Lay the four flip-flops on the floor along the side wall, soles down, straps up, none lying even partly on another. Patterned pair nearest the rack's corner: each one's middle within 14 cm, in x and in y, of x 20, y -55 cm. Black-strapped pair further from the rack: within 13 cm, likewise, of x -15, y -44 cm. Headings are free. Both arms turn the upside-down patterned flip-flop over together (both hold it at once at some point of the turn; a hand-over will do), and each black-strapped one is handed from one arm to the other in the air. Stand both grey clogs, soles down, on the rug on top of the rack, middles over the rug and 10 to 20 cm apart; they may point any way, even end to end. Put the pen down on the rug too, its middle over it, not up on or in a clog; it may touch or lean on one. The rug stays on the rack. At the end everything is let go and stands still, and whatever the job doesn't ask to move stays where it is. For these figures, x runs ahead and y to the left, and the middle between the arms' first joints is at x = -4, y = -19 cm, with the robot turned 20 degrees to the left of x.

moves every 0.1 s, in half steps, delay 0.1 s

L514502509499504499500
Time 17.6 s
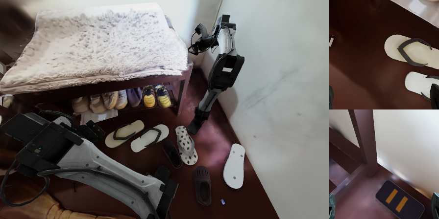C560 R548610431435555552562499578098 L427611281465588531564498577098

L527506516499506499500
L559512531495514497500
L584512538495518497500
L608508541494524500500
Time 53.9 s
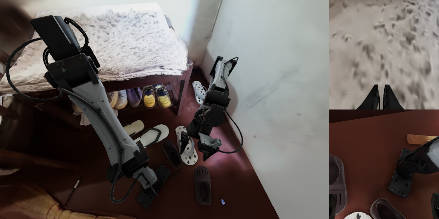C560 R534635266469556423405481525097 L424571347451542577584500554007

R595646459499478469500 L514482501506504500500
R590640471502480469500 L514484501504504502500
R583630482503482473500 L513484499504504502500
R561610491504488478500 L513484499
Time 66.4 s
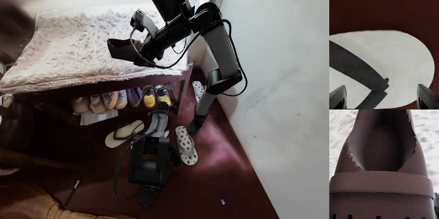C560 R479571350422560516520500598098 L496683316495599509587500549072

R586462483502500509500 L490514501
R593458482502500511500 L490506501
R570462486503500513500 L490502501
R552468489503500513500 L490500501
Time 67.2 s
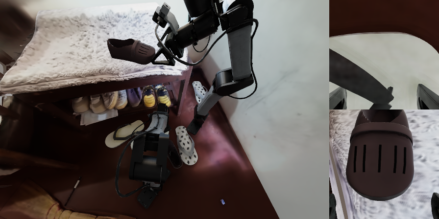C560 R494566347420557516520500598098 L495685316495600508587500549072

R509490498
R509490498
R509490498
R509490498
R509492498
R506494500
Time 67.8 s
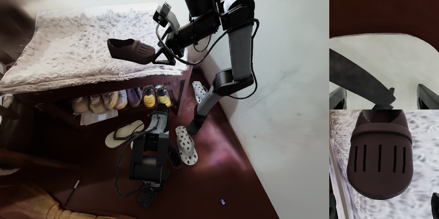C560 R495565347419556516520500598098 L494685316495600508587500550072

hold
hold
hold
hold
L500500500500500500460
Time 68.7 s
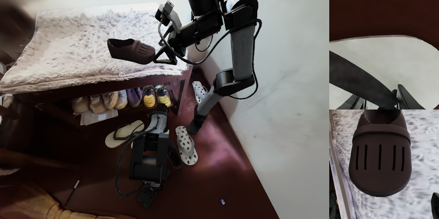C560 R496565347418556516520500598098 L494685316495600508587501549031

L501500499500498500470
L501498499500498500470
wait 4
L501490501
L501482501
L504460504
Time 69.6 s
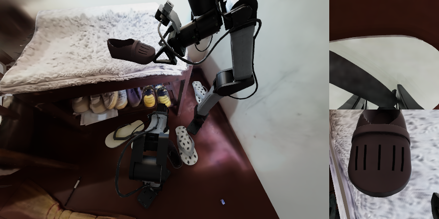C560 R495565347419556516520500598098 L494685315495600508586500550030

L505440506501502499490
L519412512506510498490
L533388532516516497490
R504494483498496504500 L568374528519528494490
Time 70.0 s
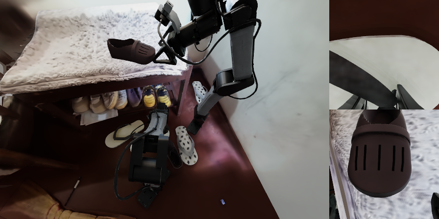C560 R495565347419556516520500598098 L495677311495600500587504549030

R508488469495492507500 L594374513515536492490
R518480439488484513500 L618388492509542489490
R531470417483478520500 L630402478509542486490
R543478395472472517500 L638416463507538483490
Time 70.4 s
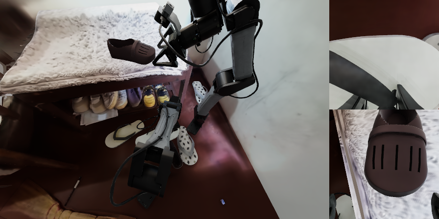C560 R496563338415552506509504599098 L513662308499600500596501529030

R548494385464470508500 L642426452504536480490
R538530383458472489500 L642432443500534479490
R528558384456474472500 L643440438499532477490
R526588394462484454500 L643448429497530479490
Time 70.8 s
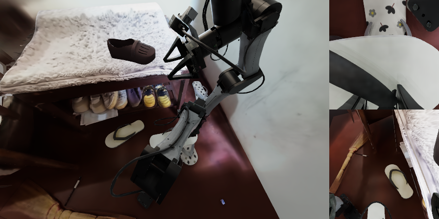C560 R505565317418552475485523596098 L535654297507600497600493507030

R529604403465488445500 L642458422493530480490
R538622416474496437500 L638462415490530482490
R547630426477500432500 L637464413490528480490
R557632431482502431500 L633464409490528480490
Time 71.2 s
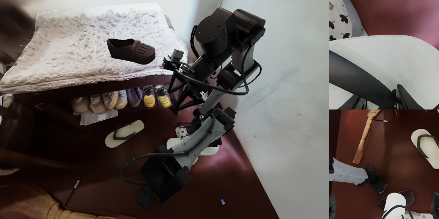C560 R509584301441571462487538592098 L557650283513599490598486488030

R565636435486504427500 L630464406490526480490
R570636438489506424500 L617466412493522480490
R576634441492506424500 L603470420494520481490
R581632444496508423500 L579472441495514483490
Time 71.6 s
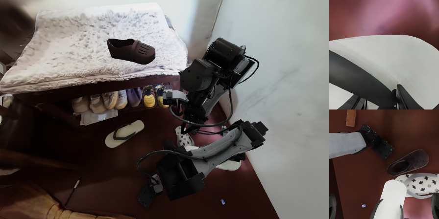C560 R519607291473588461504542591098 L575648267518597482594478475030

R584628444496508423500 L562474456495512486490
R587624447500510422500 L541478477498506489490
R591624449505510421500 L530480489499504490490
R588612454507510427500 L521480497501502492490
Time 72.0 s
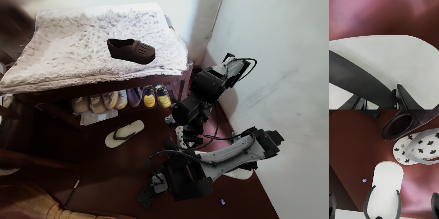C560 R531628284507593463522535591098 L581647262520596479593475473030

R584598463508510434500 L520480498503502492490
R568572474507510448500 L520480498503504492490
R558552484505508458500 L520480498503504492490
R539530490503506473500 L516486500502504493490
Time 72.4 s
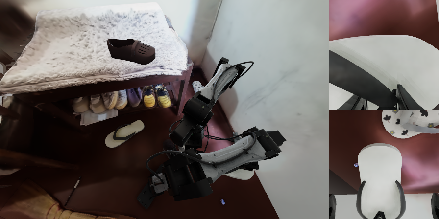C560 R540641279531589466534523591098 L582645261522595479592473472030

R527518495504502483500 L508494501
R519512497502502490500
R514512501502500493500
R514512501503500495500
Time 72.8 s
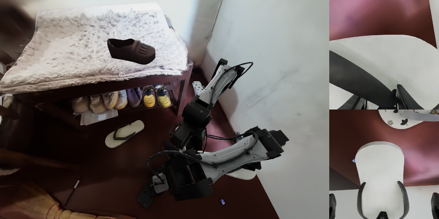C560 R542642278535587465537522590098 L583645261523595480592472472030

R513514502503500495500
R510510502
R506506500
hold
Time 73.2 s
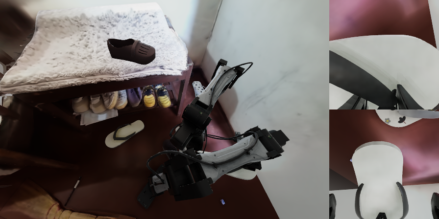C560 R544643278537586466537520591098 L583645261523595479591472471030

hold
hold
hold
R502510493
R505520488
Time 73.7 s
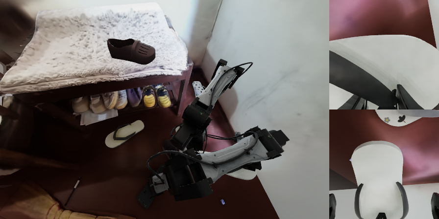C560 R544644278537586466537520591098 L583645261523595479591471471030

R511536479501498499500
R516546475
R514538482
R513534488504502496500
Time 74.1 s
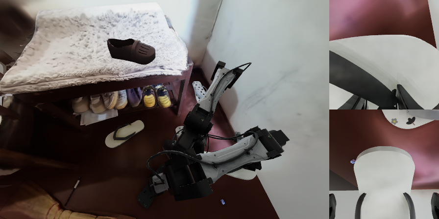C560 R546650274537586466535521591098 L583645261523595479591471471030

R512530489
R512532489
R509522495
R507518496
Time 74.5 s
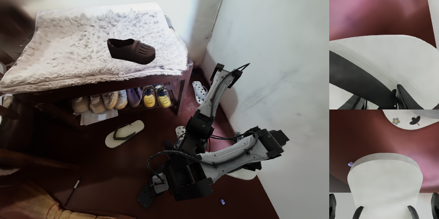C560 R548655272538586465535521591098 L583645261523595479591471471030

R504516496
R506518495
R504520496
R504516499
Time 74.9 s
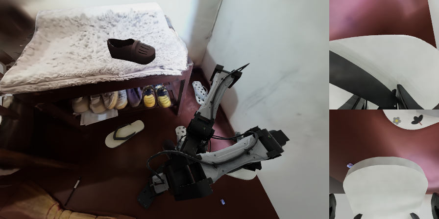C560 R549657270538586465535522591098 L583645261523595479591471471030

R504516499
R504516496
R501514499
R500510503
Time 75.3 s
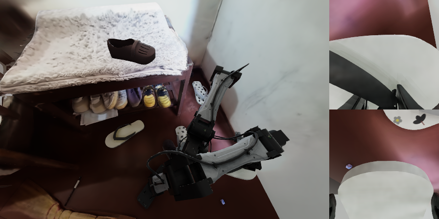C560 R550659270538586465536521591098 L583645261523595479591471471030

R499506501
R497504500
R497504500
R496504501
